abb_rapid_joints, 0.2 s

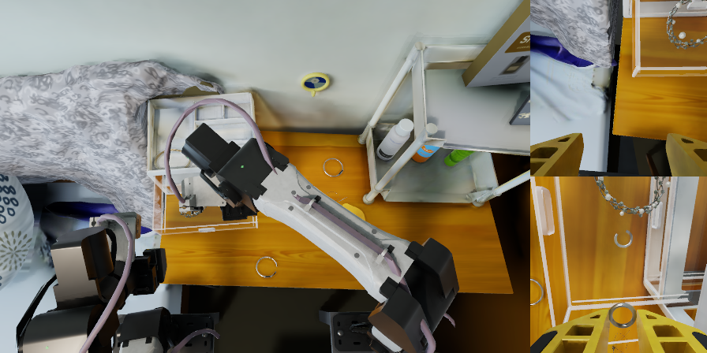R joints 50 106 96 -67 1 -47, 259 72 163, 15 16 -98, 98 10 16, 16. L joints 8 35 46 -74 2 4, 144 246 175, 47 4 -88, 7 -100 -1, 53. Camera 68 13 807, 34 0 -94, -1 -100 0
T_ROB_R: MoveAbsJ [49.6,106.5,96.1,-67.4,0.7,-46.6], vmax, fine, tool0;
T_ROB_R: g_MoveTo 16.4;
T_ROB_L: MoveAbsJ [8.2,34.8,46.3,-73.6,2.1,4.3], vmax, fine, tool0;
T_ROB_L: g_MoveTo 53.5;

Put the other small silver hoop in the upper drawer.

T_ROB_R: MoveAbsJ [50.5,117.1,102.0,-70.8,0.7,-43.1], vmax, fine, tool0;
T_ROB_R: g_MoveTo 0.0;
T_ROB_L: g_MoveTo 53.8;
